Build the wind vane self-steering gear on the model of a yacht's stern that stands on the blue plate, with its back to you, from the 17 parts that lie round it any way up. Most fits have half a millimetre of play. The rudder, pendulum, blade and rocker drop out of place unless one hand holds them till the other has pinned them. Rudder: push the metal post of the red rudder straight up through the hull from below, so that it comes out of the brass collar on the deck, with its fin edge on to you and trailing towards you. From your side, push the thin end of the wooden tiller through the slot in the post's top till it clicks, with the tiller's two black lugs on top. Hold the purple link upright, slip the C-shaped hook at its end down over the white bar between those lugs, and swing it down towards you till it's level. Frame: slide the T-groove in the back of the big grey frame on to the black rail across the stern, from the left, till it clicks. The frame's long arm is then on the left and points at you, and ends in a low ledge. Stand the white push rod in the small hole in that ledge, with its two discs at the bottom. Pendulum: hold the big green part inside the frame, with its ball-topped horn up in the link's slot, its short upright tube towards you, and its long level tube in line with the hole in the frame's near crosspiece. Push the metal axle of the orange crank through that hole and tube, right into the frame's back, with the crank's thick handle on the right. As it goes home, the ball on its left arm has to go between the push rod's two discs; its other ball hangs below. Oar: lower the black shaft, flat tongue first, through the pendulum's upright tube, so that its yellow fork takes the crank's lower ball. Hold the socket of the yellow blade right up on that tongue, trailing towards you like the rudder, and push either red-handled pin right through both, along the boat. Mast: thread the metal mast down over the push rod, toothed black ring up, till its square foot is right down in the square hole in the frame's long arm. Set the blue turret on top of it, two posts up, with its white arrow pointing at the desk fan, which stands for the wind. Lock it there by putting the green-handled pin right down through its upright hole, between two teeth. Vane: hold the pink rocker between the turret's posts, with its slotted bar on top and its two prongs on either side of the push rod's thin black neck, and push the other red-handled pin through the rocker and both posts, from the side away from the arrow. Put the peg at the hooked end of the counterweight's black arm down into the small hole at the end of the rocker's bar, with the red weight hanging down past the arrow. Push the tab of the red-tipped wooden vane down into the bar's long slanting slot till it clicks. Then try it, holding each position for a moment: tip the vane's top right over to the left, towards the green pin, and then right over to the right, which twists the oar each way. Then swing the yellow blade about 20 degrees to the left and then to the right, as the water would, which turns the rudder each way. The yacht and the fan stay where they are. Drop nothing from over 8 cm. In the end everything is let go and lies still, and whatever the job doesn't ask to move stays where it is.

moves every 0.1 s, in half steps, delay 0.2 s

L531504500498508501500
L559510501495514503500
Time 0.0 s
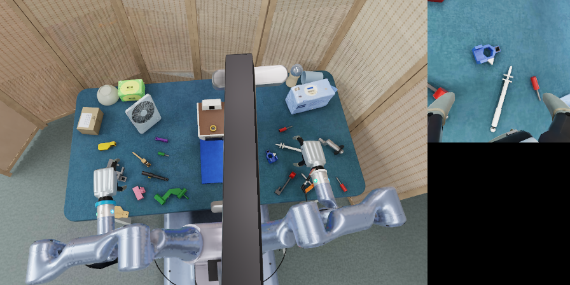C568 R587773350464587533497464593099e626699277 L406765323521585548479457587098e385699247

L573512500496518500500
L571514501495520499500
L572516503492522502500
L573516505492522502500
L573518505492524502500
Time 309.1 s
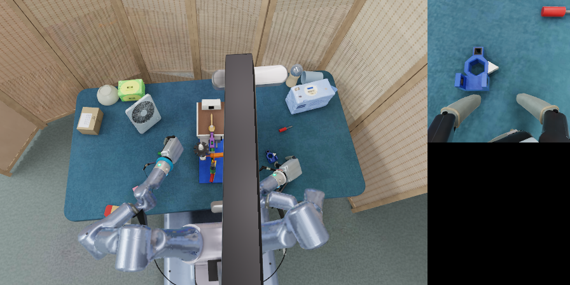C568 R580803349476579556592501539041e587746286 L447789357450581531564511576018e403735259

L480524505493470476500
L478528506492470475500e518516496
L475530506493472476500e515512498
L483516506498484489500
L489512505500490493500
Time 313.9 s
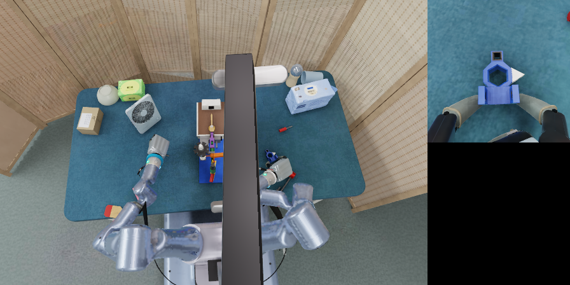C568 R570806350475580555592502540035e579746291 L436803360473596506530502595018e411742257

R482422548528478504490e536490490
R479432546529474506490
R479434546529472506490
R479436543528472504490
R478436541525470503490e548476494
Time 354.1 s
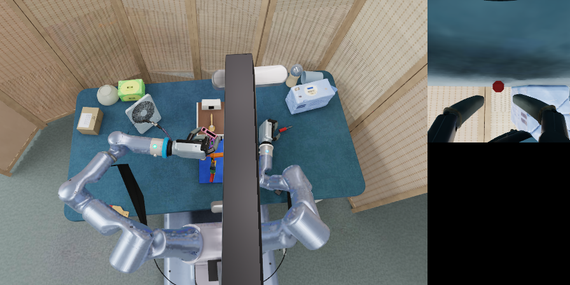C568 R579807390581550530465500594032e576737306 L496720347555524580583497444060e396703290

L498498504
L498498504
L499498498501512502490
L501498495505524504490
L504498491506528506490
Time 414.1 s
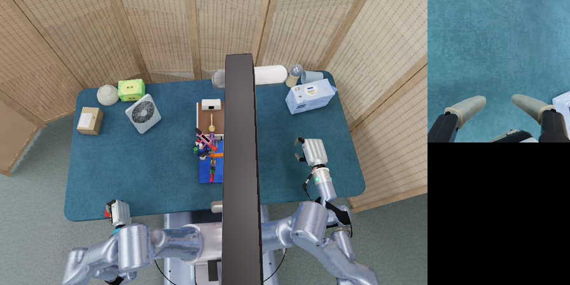C568 R586767350464587533498464593029e603725228 L387808291428569507513503599061e397726242

L489510502
L489510502
L491508501
L496504500500498500460
L498502501500498500460
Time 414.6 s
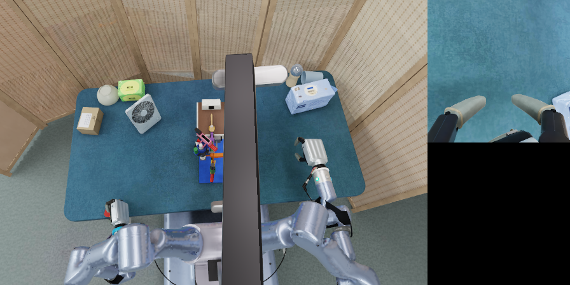C568 R586767350464587533498464593029e603725228 L385810292428569507513503599061e398727243

L500502500500500500460
L500500500500500500460
L500500500500500500460
hold
hold
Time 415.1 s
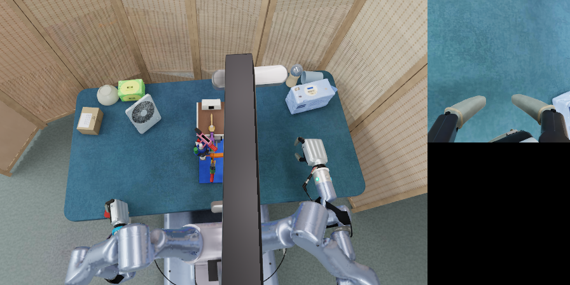C568 R586767350464587533498464593029e603725228 L385811292428569507512503599051e398728243

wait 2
R480464517 L508476509501502502490
R459428537 L518450517501504506490
R448428550 L523438530506506513490
R457456549 L528444534508508516490
R462468549 L535448538509508518490
R459468553 L532454537509508518490
R457474556 L533460536510508517490
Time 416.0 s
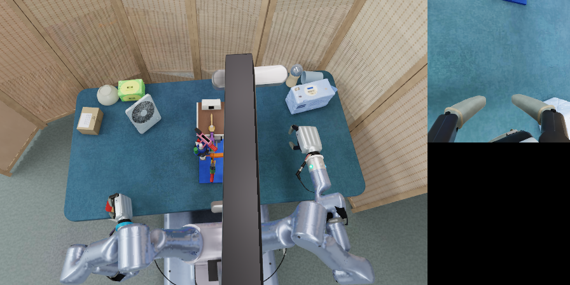C568 R578756358464588532498465594029e604731235 L390801297423562512517502599051e396725244

R455478558 L531462535510510520490
R470484535 L522476524507506512490
R467484530 L520480521507506512490
R457478538 L522474524509508518490
R441468545e487516583 L529472532510510520490
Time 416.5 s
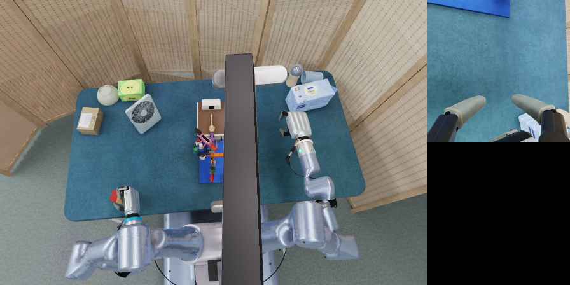C568 R568750371464588532498465593029e601741254 L397791305414546522525499597051e398729247

R464480529e502500553 L517482520507504512490
R467482522 L516484518507504512490
R455478525 L519478524507508519490
R438466528500496500500 L525476529510510520490
R459478518e503488555 L516484518507506512490
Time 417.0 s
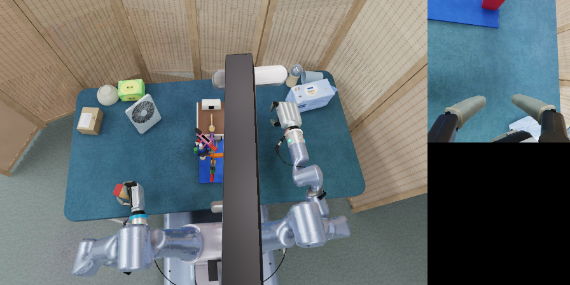C568 R557744379464588532498465594029e598744270 L403786311410531530531498595051e401733249

R463476513e507480554 L515484517506506513490
R455472515499498494500 L518478522507508519490
R435460516501494495500 L523476526510510520490
R461472509 L515484517507506512490
R464474503e495474550 L515484517507506512490
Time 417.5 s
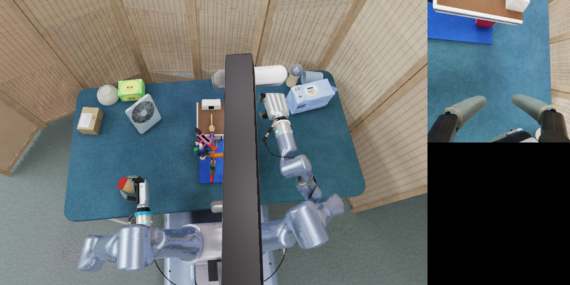C568 R544737384464588531495465594029e595741286 L408781317409515538539499592051e403735252

R453468500499498498500e488464566 L518480522509508518490
R437456501500492493500 L523478526509510523490
R461472501 L514486515506506513490
R464474494501496497495 L514486515507506512490
R454470490500496496495 L520480521509508518490
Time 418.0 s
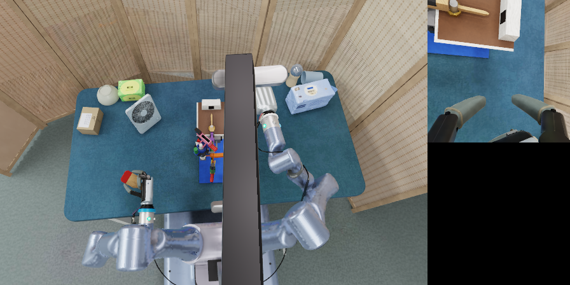C568 R532729384464589530492465593029e590735302 L412777322411499545545499589051e405737255

R438458486501492495500 L524476525508510521490
R462472491501494497500e479468539 L514486515506506513490
R463478485500494496500e480468533 L512488516506506513490
R454474479498492492500 L518482522509508518490
R436466471500486493500 L524478525508510521490
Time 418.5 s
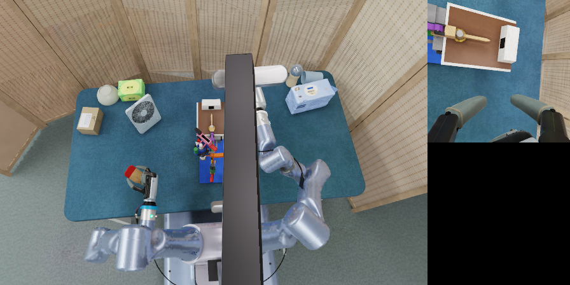C568 R521722382465589528487465593027e583729311 L416774326415485550550501586051e407738258

R465478484500492496500 L517486516506506513490
R463484485499492494500 L515486517506506513490
R449484482498490492500 L518480522507508519490
R433478475499484491500 L523478526508510521490
R432482485499486491495 L521476527509510523490
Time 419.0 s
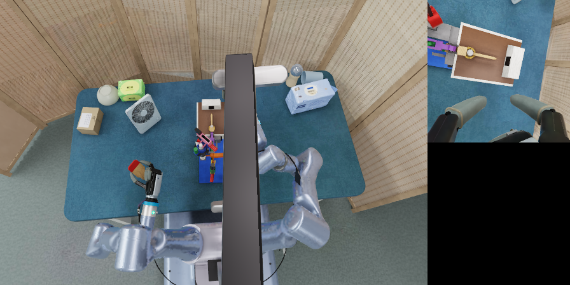C568 R511717377468592524478468592027e575722319 L420770331421470554555505583051e407739262

R430486496500486493495e446480512 L523476526509510523490
R427488500499486491500e449484508 L523476526509510523490
R452494499498492497500 L512486516506508513490
R452496494498490497500 L513484518506508513490
R440498494499488494500 L519478524507508519490
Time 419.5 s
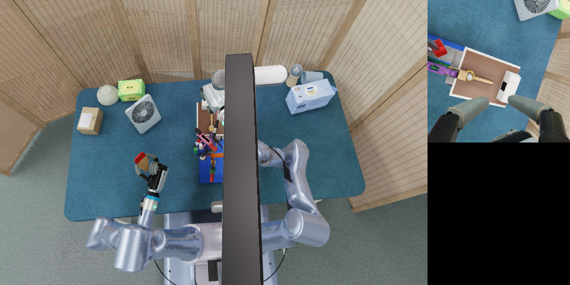C568 R492713374473594520463471588021e561715323 L427764337434451558561511578051e407737268

R424496490499484491500 L524476528509510523490
R452498494499490494500 L513484518506506513490
R453504491500490496500 L516482518506506513490
R441508491499488494500 L522476524507508519490
R425510485499486491500 L526472531509510523490
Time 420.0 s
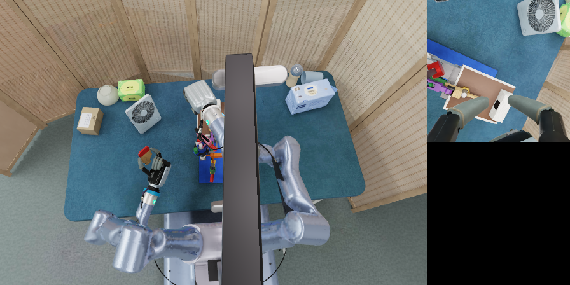C568 R479713372476596516454474585021e554710324 L432760343446440559564516575051e406735273

R453508489499492494500 L514482519506506513490
R456514485500492496500 L518482522506506513490
R446522484500490496500 L527474528507510519490
R429526475499486494500 L529468536509510523490
R456518485500492496500 L516478523507506515490
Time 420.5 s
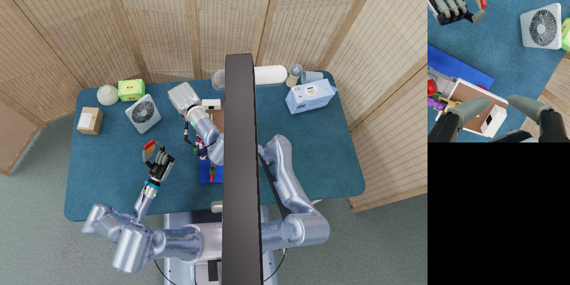C568 R466715370480597513445478581021e546708323 L437755349460429559567522571051e405731278

R462526483500494496500 L521478527505506511490
R457536479500494496500 L531470535506508517490
R450542472498492497500 L533464539509508518490
R465530481 L522474529506504513490
R482528485 L508488514
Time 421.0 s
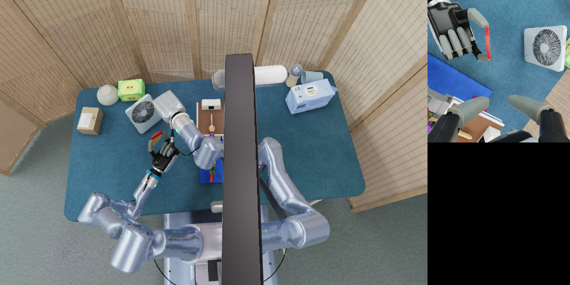C568 R453722365482598511439480577020e540708321 L445749357476421557568528568051e404726286

R488528484501498497500e501496502 L499496503
R490530483e503492505
R495520491
R495514496
R494514494
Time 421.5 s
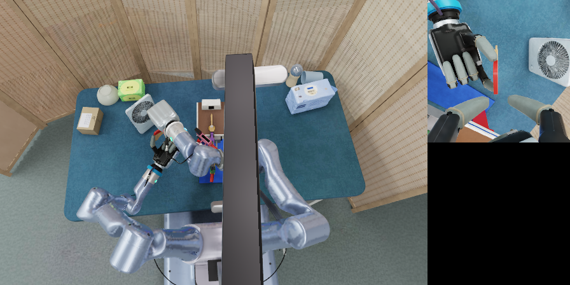C568 R449729360483598509437482576020e538709319 L447747359480419556568530567051e404723288

R496516493
R497514495e504488507
R497514495e505482509
R499508498
R499504498
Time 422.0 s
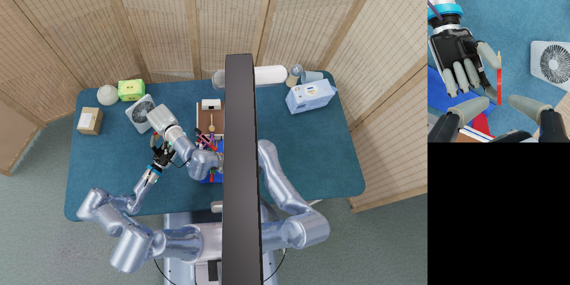C568 R447733359483598509437482576020e537710319 L447746359480419556567530568051e404723288

hold
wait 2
R495516503501500497513
R491530505501500497513
R491530505501502497506
R495524503
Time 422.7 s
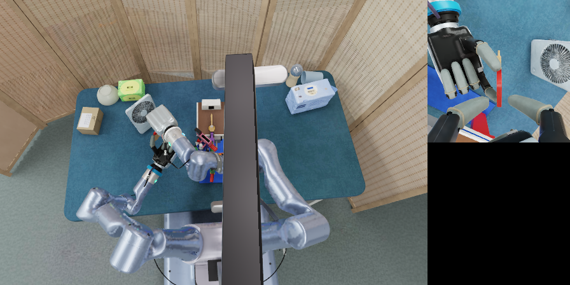C568 R447736359484598511437482576022e537709319 L447746359480419556567530568051e404723288

R497520502e500490504
R497518502e504484507
R501508506
R499506505
R498510504
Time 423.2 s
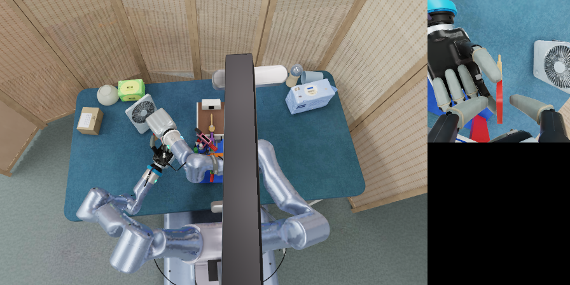C568 R445741359485598510438482576024e537709319 L447746359480419556567530568051e404723288

R499512503
R499512503e503488505
R500512504e501484506
R500504504502500499472
R501500502502500499472
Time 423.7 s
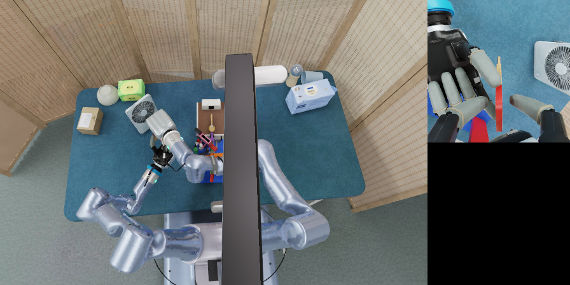C568 R445744359485598510438482576024e537709319 L447746359480419556567530568051e404723288

hold
hold
hold
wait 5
L500500500500500500533
L500500500500500500533
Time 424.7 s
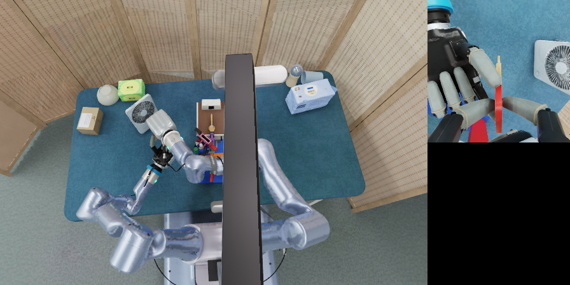C568 R445745360485598511437482576005e537707320 L447746359480419555567530568051e404723288

L500500500499500498526
L500500500500500500507
hold
hold
hold
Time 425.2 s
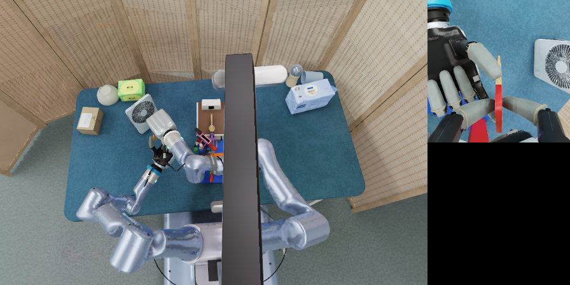C568 R445745360486598511438482576005e537707320 L447746359480419556567530568070e404723288

L503510493
L506520487
L507516489
L505512490
L504512488
L506516487
L507514489
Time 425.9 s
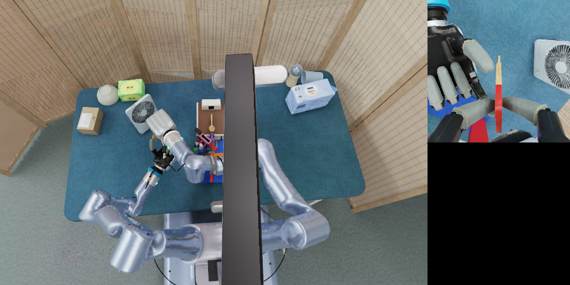C568 R445744360486598511438482576005e537707320 L447749357480419555567530568070e405726287

L505512490
L505512490
L505512490
L505508492
L503504498
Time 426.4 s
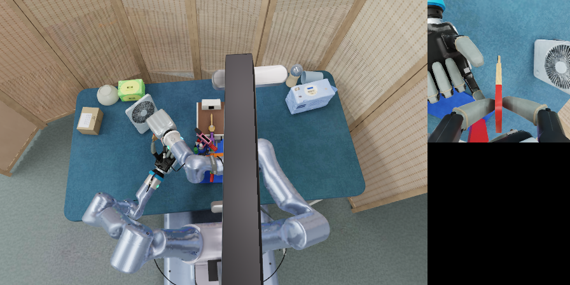C568 R445744360486598511438482576005e537707320 L448753355480419555567530568070e407729285

hold
hold
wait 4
R502470496507494503500
R506440491513488506500
R510418497521482508500
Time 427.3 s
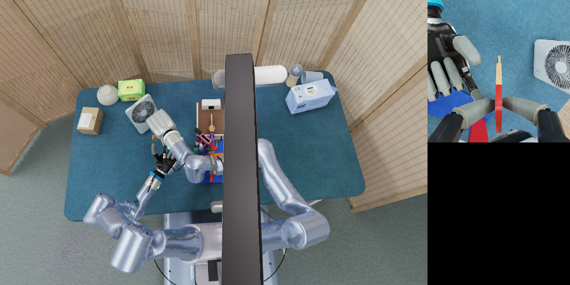C568 R445744360486598511438482576005e537707320 L448753354480419555567530568070e407729285

R509416499527478509500
R505420497529474508500
R507426496527474507500
R507430496527472507500e559496513
R509432495528472504500e563496511
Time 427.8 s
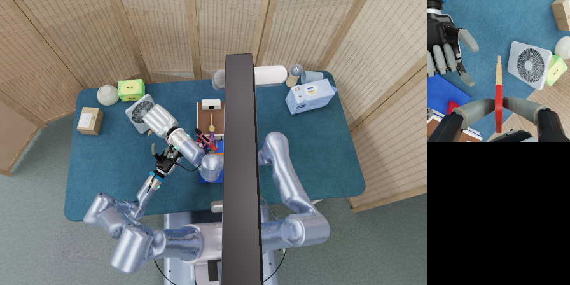C568 R446725357474593527426463556005e549704325 L448753354480419555567530568070e407729285

R511436491525472503500
R513438490526470501500
R517444490526470496500
R519448489525470494500
R522456486525470494500
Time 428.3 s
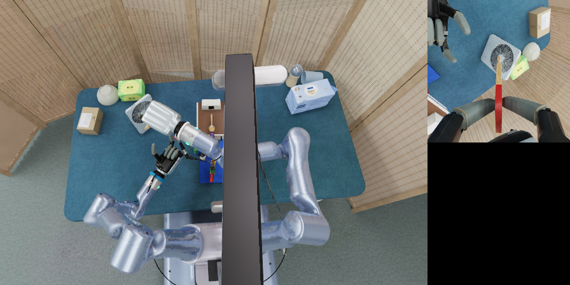C568 R447709354463584539416452525005e564699327 L448753354480419555567530568070e407729285

R527460486525470492500e557454494
R531466486523472488500
R533464485521472488500
R537472484523472484500
R542476484522472482500
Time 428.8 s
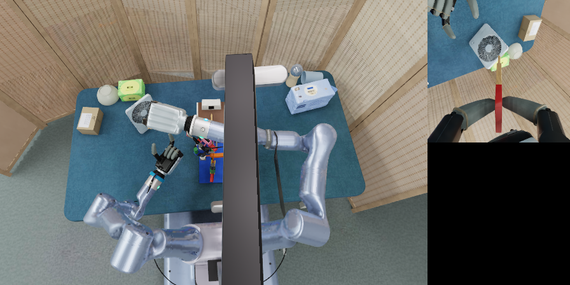C568 R452699350458579545411455494005e577688327 L448753354480419555567530568071e407729285

R546482484519472481500
R549484484518472480500
R554488481517472478500
R559490481518472475500
R566494481515472475500
